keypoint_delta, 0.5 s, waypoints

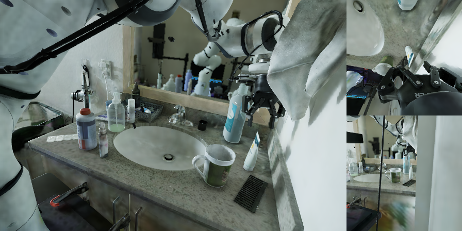R 324 240 549, -1 96 -27, 100 -2 -9, 69. Camera 409, 4 39 92, 100 -10 0

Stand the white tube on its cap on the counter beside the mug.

R496566485492497500501501502
